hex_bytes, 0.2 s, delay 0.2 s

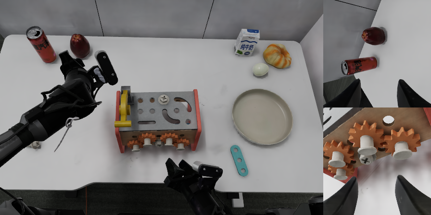R 62 735 159, -39 48 78, 80 60 4, 39. L -201 601 371, -23 68 70, 38 72 -58, 38. Camera 851, 2 91 41, 100 -3 0

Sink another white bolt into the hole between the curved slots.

8008008008008008009DB7108C689C79374E8E79DD
